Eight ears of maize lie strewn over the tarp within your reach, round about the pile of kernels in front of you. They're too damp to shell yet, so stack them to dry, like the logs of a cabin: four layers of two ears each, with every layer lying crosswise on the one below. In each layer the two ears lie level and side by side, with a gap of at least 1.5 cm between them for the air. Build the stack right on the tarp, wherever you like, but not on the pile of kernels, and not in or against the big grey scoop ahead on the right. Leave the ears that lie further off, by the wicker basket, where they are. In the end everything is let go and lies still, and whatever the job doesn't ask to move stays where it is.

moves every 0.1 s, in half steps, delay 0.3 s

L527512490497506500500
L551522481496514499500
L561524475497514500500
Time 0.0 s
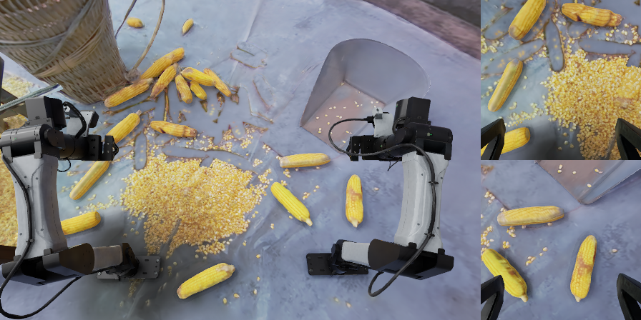C561 R599662346499590543600501500098 L404661346504588547600497499098

L563518472500514500500
L567518470502514501500
L570524469499516502500
L569526467496516502500
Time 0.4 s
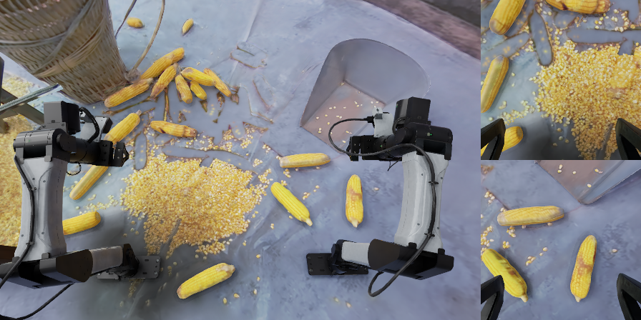C561 R599662346499590543600501500098 L412666344508590543599496490098

L568528465496516502500
L565526466497514500500
L563526462499514502500
L563526462499516502500
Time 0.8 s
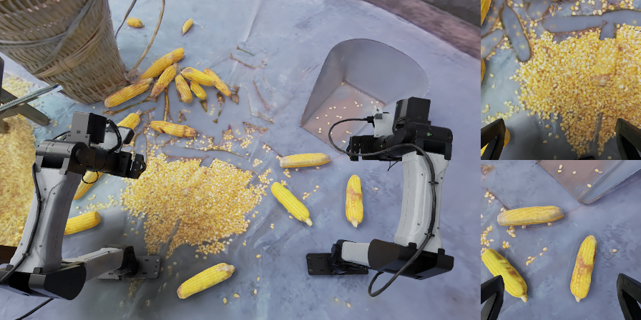C561 R599662346499590543600501500098 L427671338514592538597496475098

L561526461498516503500
L560526459496516502500
L559528457496516502500
L558528455498516503500
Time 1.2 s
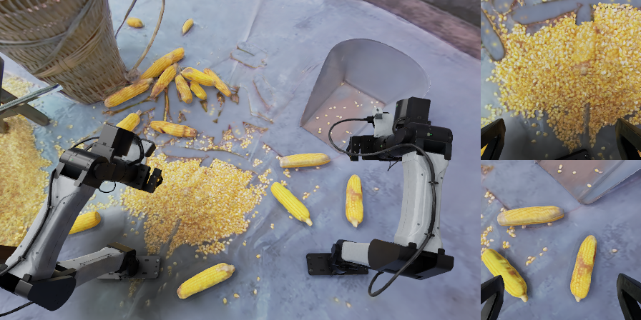C561 R599662346499590543600501500098 L437676332517593533593496463098

L557528453499516502500
L556528452499516502500
L551526451498516503500
L549526447498516503500
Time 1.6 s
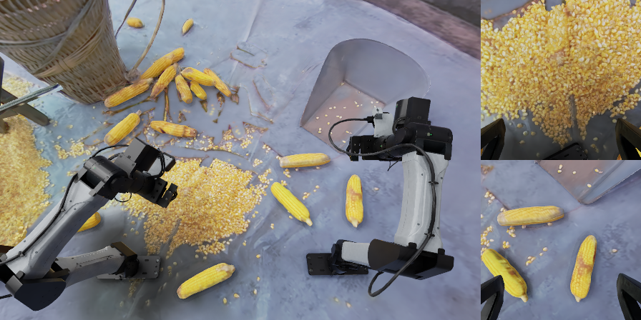C561 R599662346499590543600501500098 L448682324519595527587497450098

L548528446498516503500
L546532444496516505500
L543534442496516505500
L539536440496516505500
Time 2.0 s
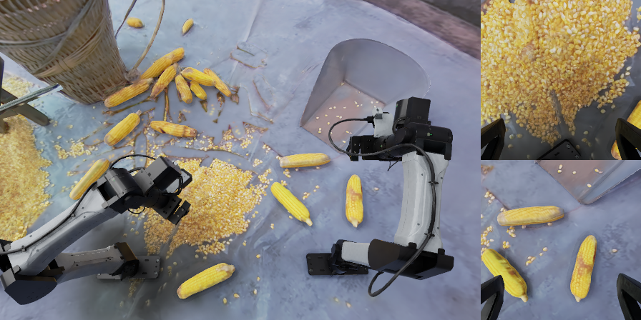C561 R599662346499590543600501500098 L459687312521596521577497437098

L536536437496516505500
L533534435496516505500
L530534433498516506500
L527536430498516506500
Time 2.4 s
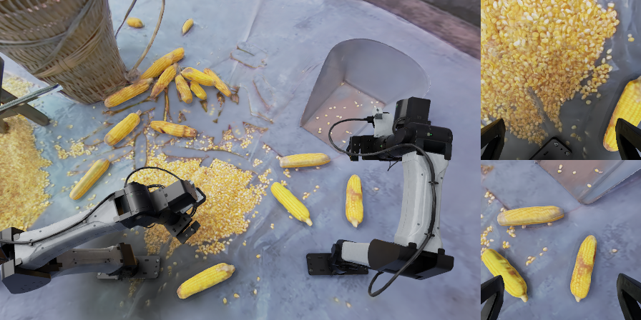C561 R599662346499590543600501500098 L466692303521597516569497428098

L525536432498516506500
L524536431498514506500
L524536431498514506500
L520536433498514506500
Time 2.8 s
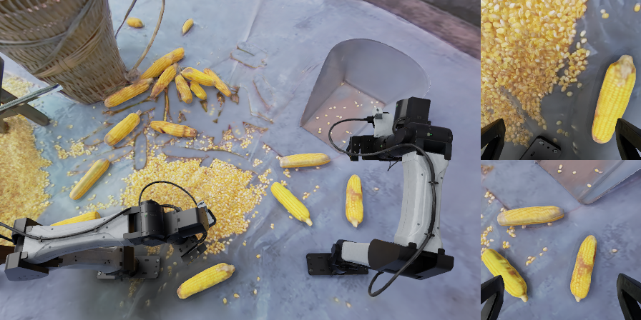C561 R599662346499590543600501500098 L472698289520598510557497418098

L517534440500510507500
L514532448501508506500
L512526457500506503500
L507520470
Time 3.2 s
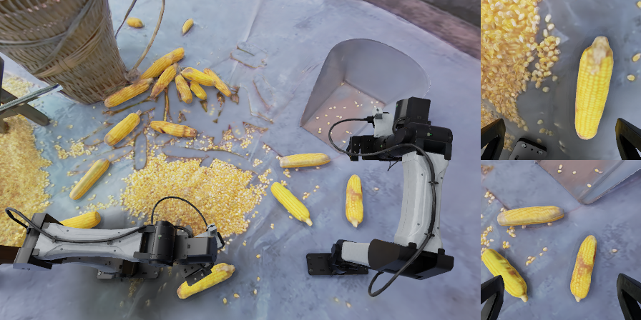C561 R599662346499590543600501500098 L475703278518598506548497412098

L505518479500502503500
L505520484
L503520485
L501518486
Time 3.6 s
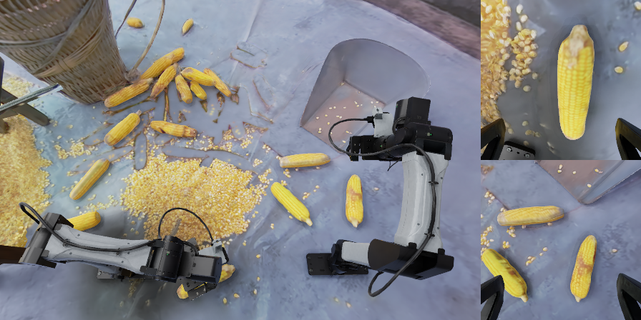C561 R599662346499590543600501500098 L477707270516599504543497410098

L502516487502500501500
L502518487
L502518487
L502514491502500501500
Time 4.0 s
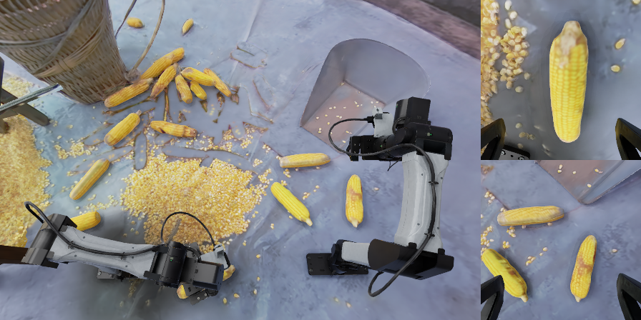C561 R599662346499590543600501500098 L478709268516599504542497409098

L501510496
L500506500
L500506500
L500506500
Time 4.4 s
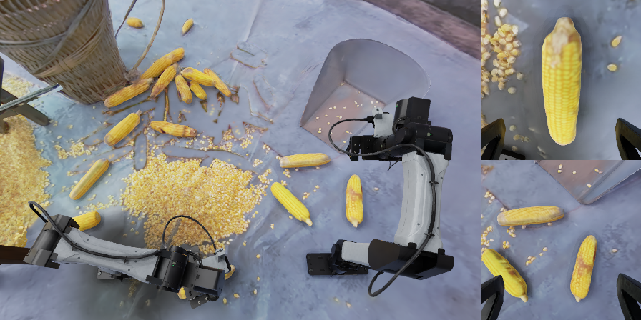C561 R599662346499590543600501500098 L478711266516599503541497409098

L500506500
L499504502
hold
hold
hold
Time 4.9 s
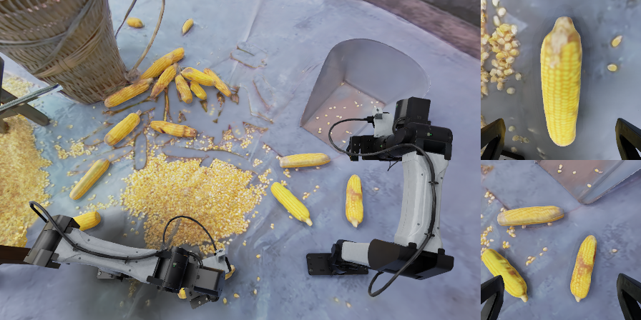C561 R599662346499590543600501500098 L478712266515599504541497409098

L503530500
L504560498502502501500
L497578500
L496582502501504506500
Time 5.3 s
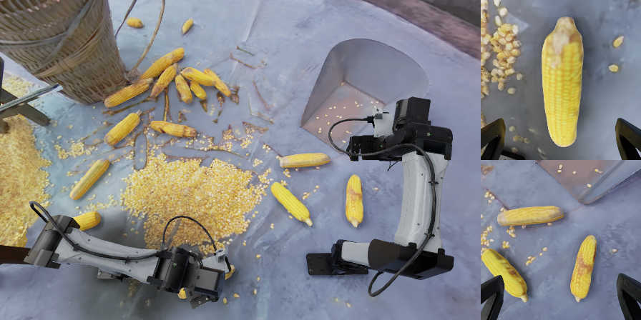C561 R599662346499590543600501500098 L479712266516599504541497409098

L499580502
L497560500
L493532502
L499508502
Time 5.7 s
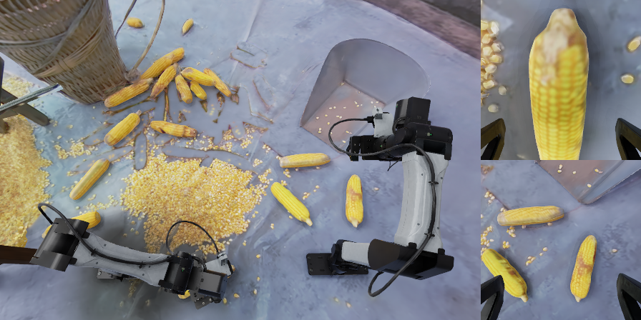C561 R599662346499590543600501500098 L480725265517599504541497409098

hold
hold
hold
hold
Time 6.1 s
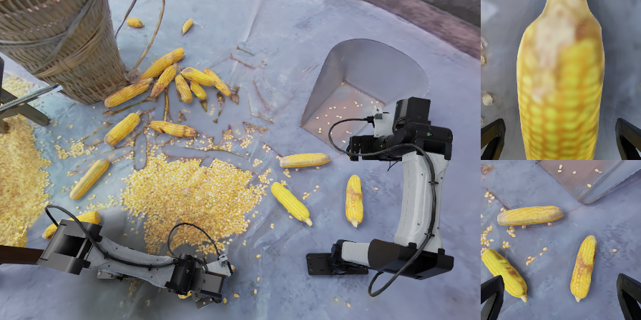C561 R599662346499590543600501500098 L479731266515599505541498409098

hold
hold
L500498500500502500460
L501498498500500500460
L501498498500500500460
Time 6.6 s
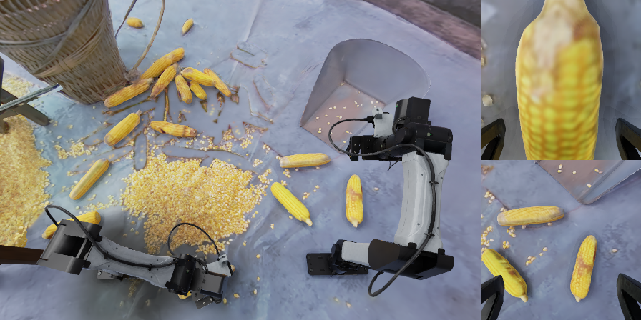C561 R599662346499590543600501500098 L479731266515599505540498408098

L500498500500500500460
L500498500500500500460
L500498500500500500460
L500498500500500500460
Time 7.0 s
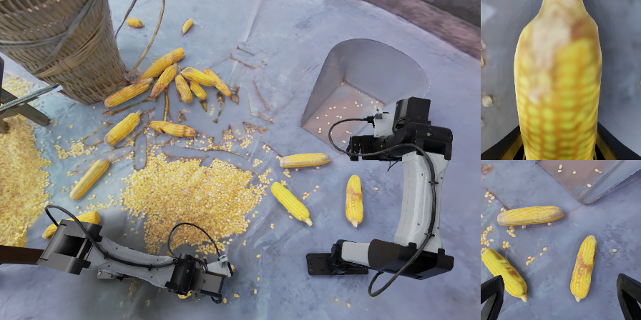C561 R599662346499590543600501500098 L479731266515599505539498408051

L500472500
L500446500
L509406494498484496490
L530370490498468486490
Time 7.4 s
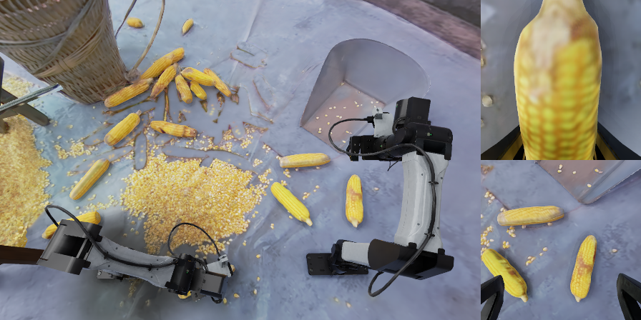C561 R599662346499590543600501500098 L479731266514599505539499408051

L547376483497454478490
L547402480498448476490
L538436476499444484490
L533454472500440490490
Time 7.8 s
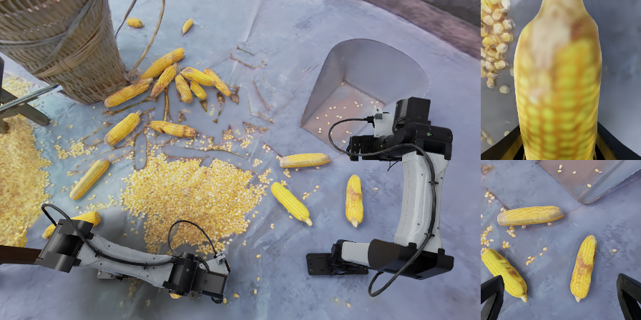C561 R599662346499590543600501500098 L478718265507600507548502412051

L540468465500438490490
L542474464500436490490
L539478464500436490490
L540482465501436488490
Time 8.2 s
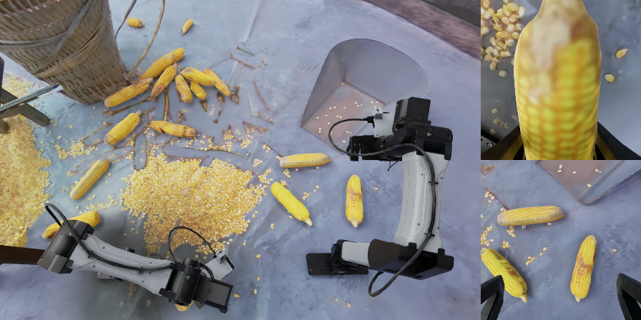C561 R599662346499590543600501500098 L481712261508599508566501425051

L539484464501436488490
L538486461502436491490
L538492461502436491490
L540500460500436490490
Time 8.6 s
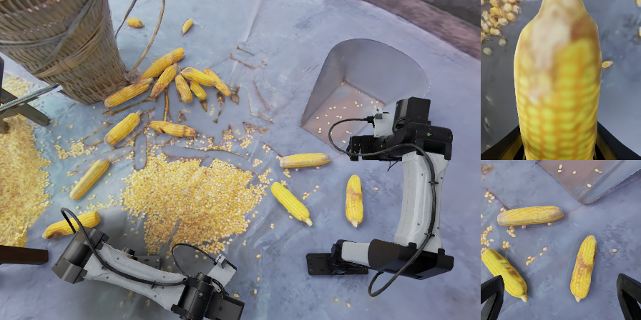C561 R599662346499590543600501500098 L486712254504599511586502449051

L532518467500448490490
L525530476500460490490
L519532481500472493490
L513532485501478496490
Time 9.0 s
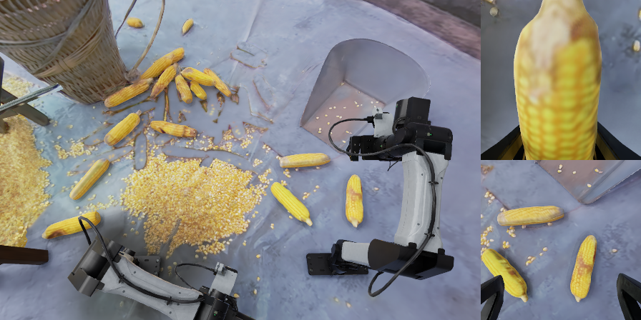C561 R599662346499590543600501500098 L490714249501599513596502472051

L504530491501484498490
L500528493501490498490
L495522496501492498490
L495520496
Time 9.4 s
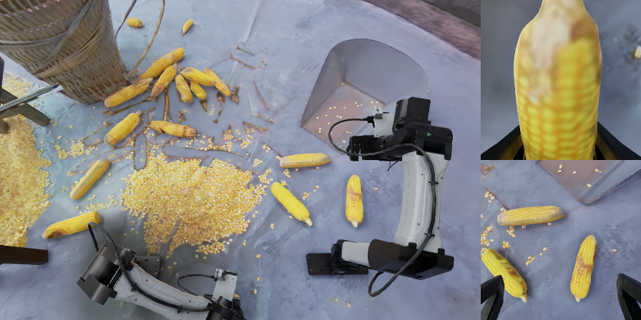C561 R599662346499590543600501500098 L494719246502599513599500485051

L496520499
L497520498
L496520499
L496516499
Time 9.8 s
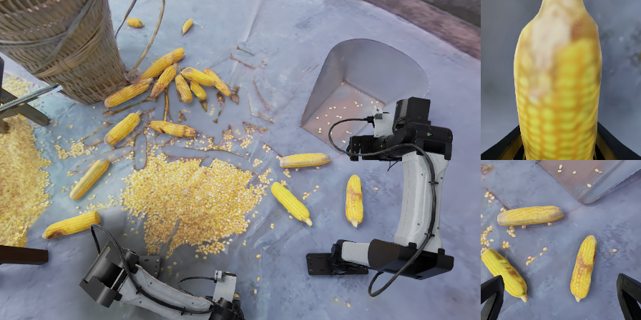C561 R599662346499590543600501500098 L494723246503599513599499488051

L496510499
L497504498
L498502499
hold
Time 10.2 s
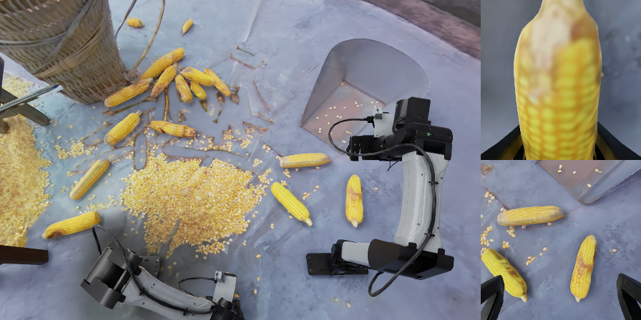C561 R599662346499590543600501500098 L494725246502599513599499489051

hold
hold
hold
hold
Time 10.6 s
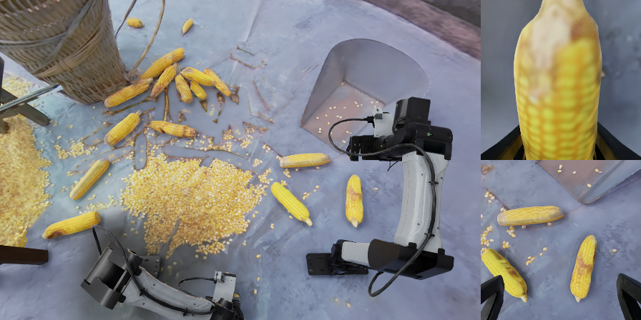C561 R599662346499590543600501500098 L493726246503599513599499489051

hold
L500526500
L498550499498502499490
L494544501
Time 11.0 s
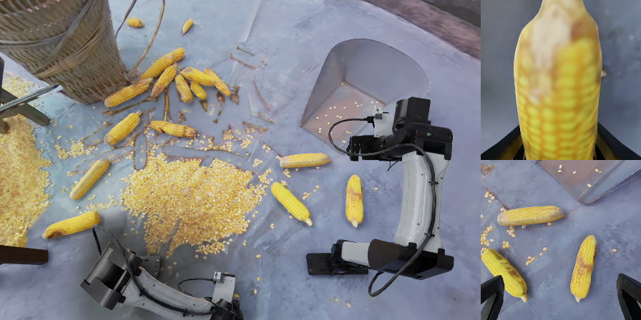C561 R599662346499590543600501500098 L493726246502599513599499490051

L490522503
L493508502
L493508502
L493508502
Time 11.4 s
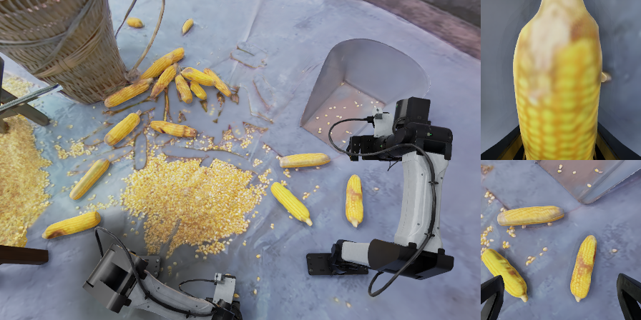C561 R599662346499590543600501500098 L494731245505599513599497489051

L493508502
L493506502
L493506502
L492506501
L492508501
L492506501499502504516
L492506501499502504516
L493506500499502504514
L504496495
L508494496
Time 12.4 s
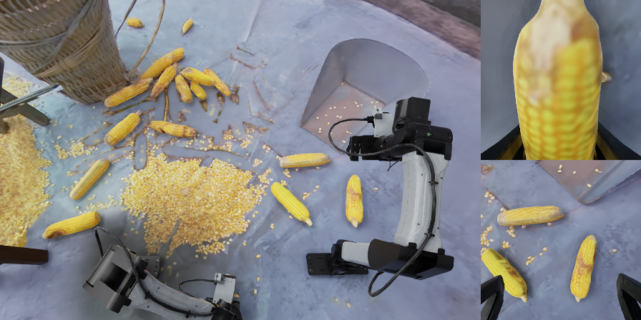C561 R599662346499590543600501500098 L493732245504599513599497489059

L508494496
L508468496
L507442498
L507406500499496494500
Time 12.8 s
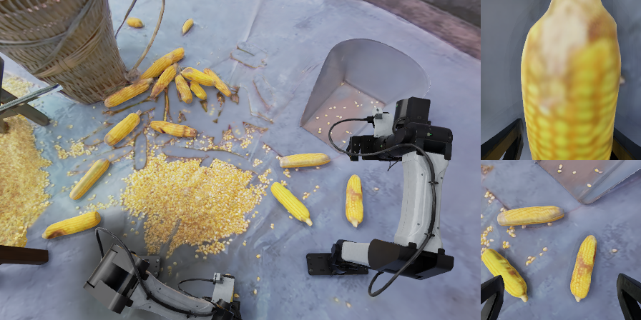C561 R599662346499590543600501500098 L492733245502599513599499488066

L509382504497492490500
L505390526498484486506
L500410550499478482506
L490436567501472486500
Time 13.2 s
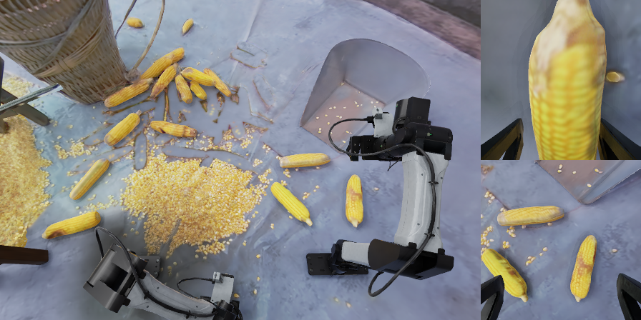C561 R599662346499590543600501500098 L490727246497599515599505488066

L477456578504472491515
L464474586506472495515
L461484590508472496507
L461484590509470494512
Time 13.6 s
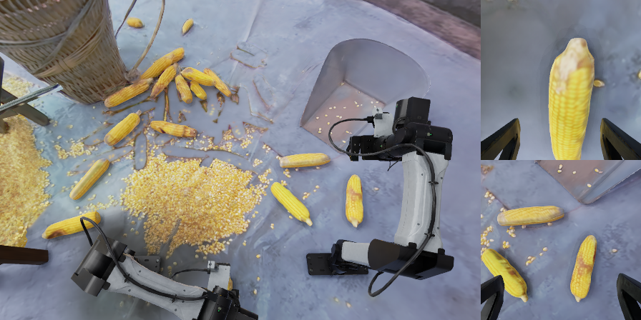C561 R599662346499590543600501500098 L490715253500599513600500497075

L461484590511470496512
L460484588511470496506
L459484589511470496500
L455486588511470496500
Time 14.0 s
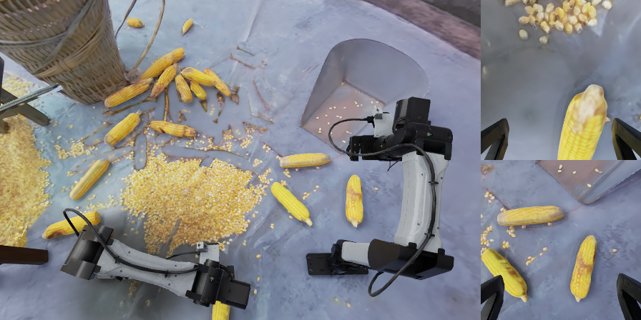C561 R599662346499590543600501500098 L484714268497599516599500514097

L455486588512472497500
L454486586511472498500
L454488586513472499500
L450488585512474501500
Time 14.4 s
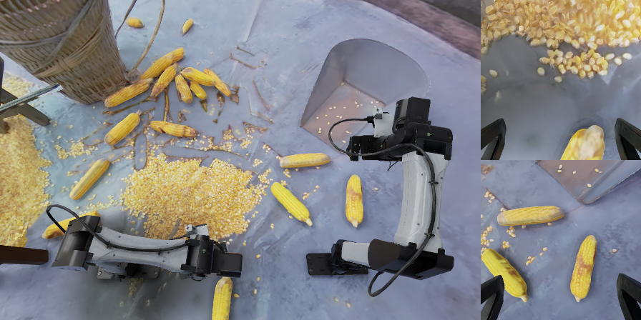C561 R599662346499590543600501500098 L478713280495598517596500529097

L447488585512474501500
L446488584512474501500
L445488581510476503500
L442488579512476504500
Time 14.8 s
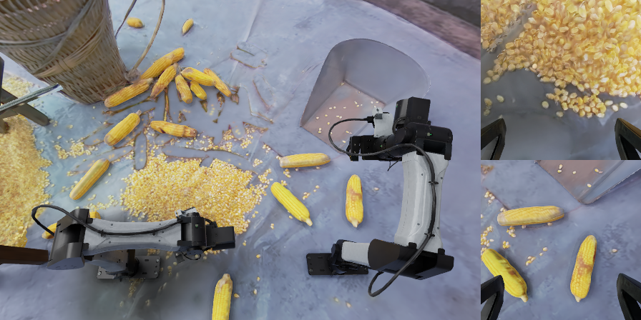C561 R599662346499590543600501500098 L471713295491598519588499547097

L439488577512476504500
L437488573512474504500
L433488570512474504500
L429490567511474506500
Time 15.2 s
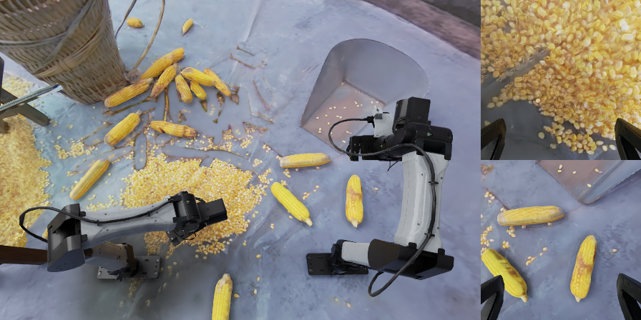C561 R599662346499590543600501500098 L465712307486597520581499559097

L427490563511474506500
L423488557511474506500
L419488552511474506500
L419488550511476506500
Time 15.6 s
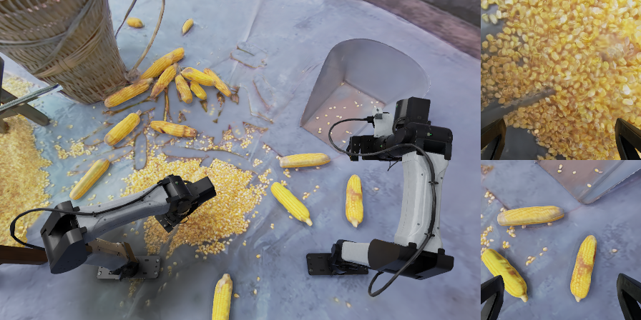C561 R599662346499590543600501500098 L454712318480596519569500572097

L415488544512476507500
L412490539511474508500
L408488534510474510500
L407488528510474510500
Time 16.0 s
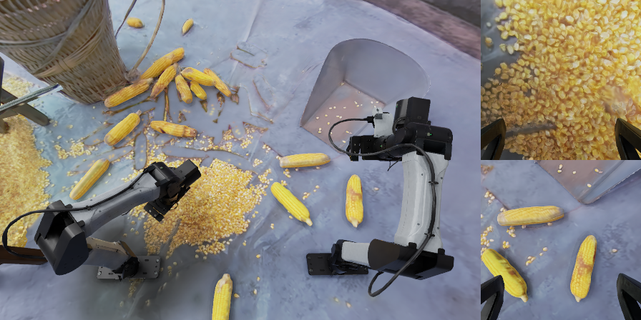C561 R599662346499590543600501500098 L442712326475595517556500583097

L406488520508476509500
L405488517508476509500
L404488509507476510500
L403488503507476510500
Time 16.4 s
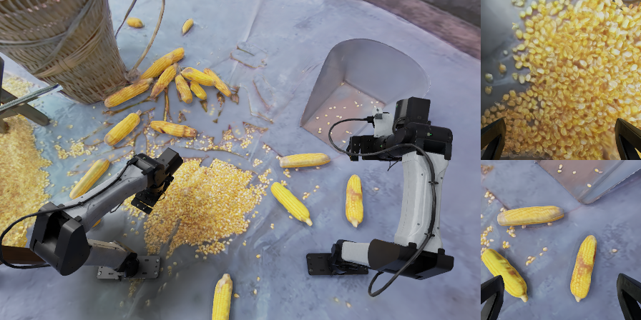C561 R599662346499590543600501500098 L429712332470594514542500591097

L402488498506476512500
L404488492508476513500
L405490484506476512500
L405488480506476512500
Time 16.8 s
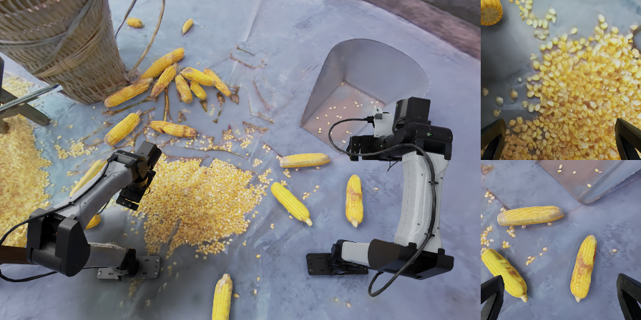C561 R599662346499590543600501500098 L412711333465593509524500597097

L407488474503476512500
L409488468503476512500
L411490462502478514500
L412488458502478514500
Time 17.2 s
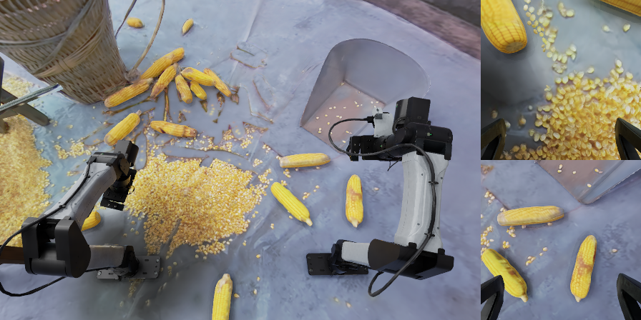C561 R599662346499590543600501500098 L399711332462592505510499599097

L413488453501478513500
L416488453501478513500
L417490451499480512500
L418490450498480513500
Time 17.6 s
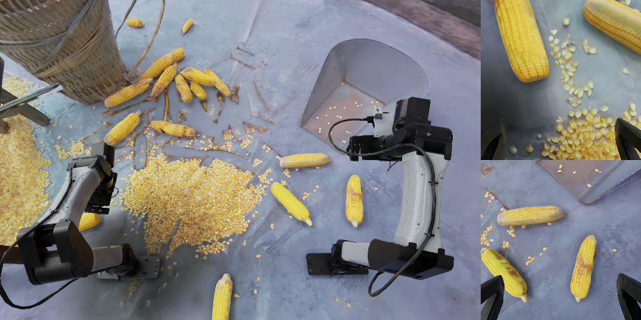C561 R599662346499590543600501500098 L386711326459591499495499600097

L424490449496482512500
L447490461497490510500
L455494467497492510500
L460498470498494509500
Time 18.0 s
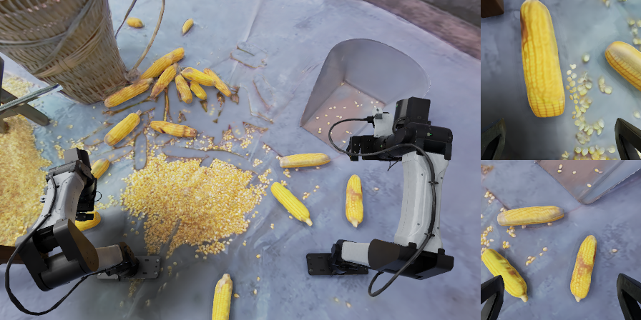C561 R599662346499590543600501500098 L372711320457590493480498598097

L459498468497492508500
L465500470495494506500
L472500474495494506500
L477502478495496506500
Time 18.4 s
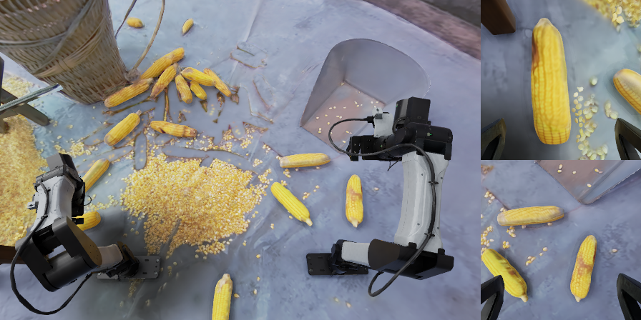C561 R599662346499590543600501500098 L365712316456589491474497597097

L478502479495496506500
L481504479495494504500
L483502480495494504500
L483502483496496505500
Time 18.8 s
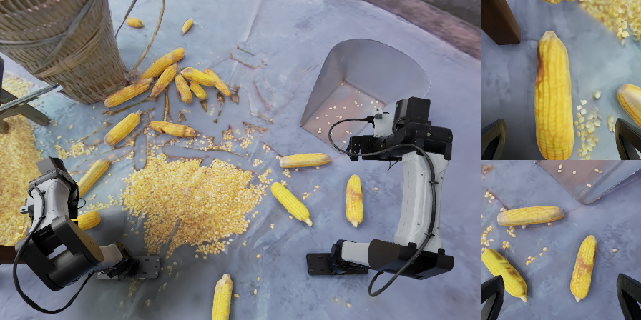C561 R599662346499590543600501500098 L361712313455589490472497596097

L483502485496498505500
L489502484
L495502486
L496502489
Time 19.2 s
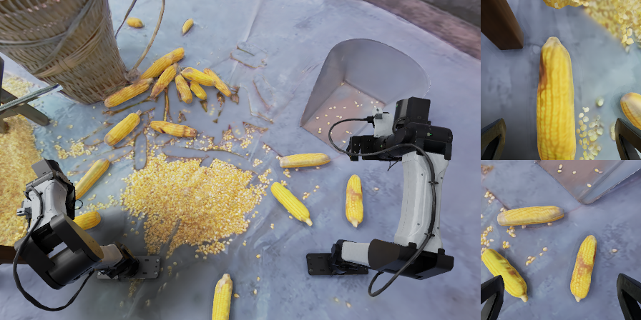C561 R599662346499590543600501500098 L358712312454588489470497595097

L496500489
L496500489
L496500489
L496498492
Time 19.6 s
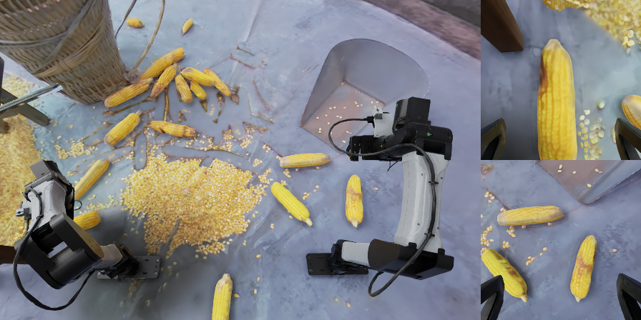C561 R599662346499590543600501500098 L358713311455588488470498595097

L496498495
L498496496
hold
hold
hold
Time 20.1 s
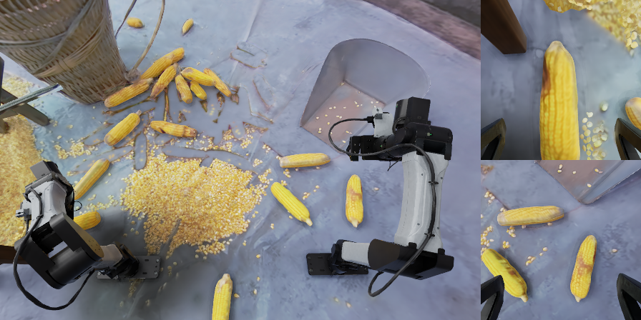C561 R599662346499590543600501500098 L357713310454588487470499595097

hold
L500528500
L500558500
L502578497
L505588494
